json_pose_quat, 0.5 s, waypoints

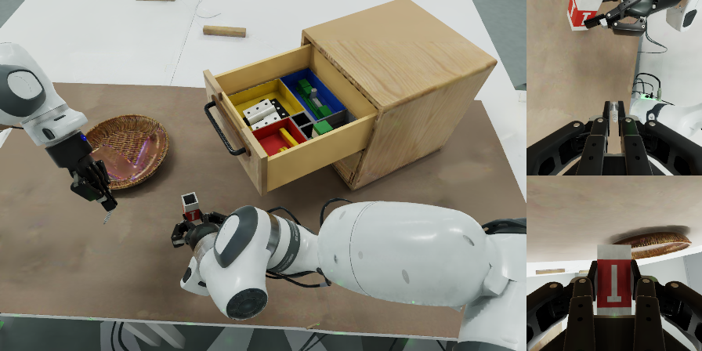R 396 187 107, 72 46 -52, -47 87 13, 32. L 370 349 202, -43 -42 -80, -84 -15 53, 11. Camera -2 -3 862, 57 3 -82, 5 -100 0
{"right": {"position": [0.396, 0.187, 0.107], "rotation": [0.459, -0.182, 0.853, 0.172], "gripper": 0.032}, "left": {"position": [0.370, 0.349, 0.202], "rotation": [0.312, 0.757, -0.573, -0.047], "gripper": 0.011}}

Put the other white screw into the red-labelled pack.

{"right": {"position": [0.394, 0.185, 0.109], "rotation": [0.459, -0.183, 0.852, 0.172], "gripper": 0.021}, "left": {"position": [0.418, 0.197, 0.246], "rotation": [0.378, 0.567, -0.708, 0.184], "gripper": 0.001}}
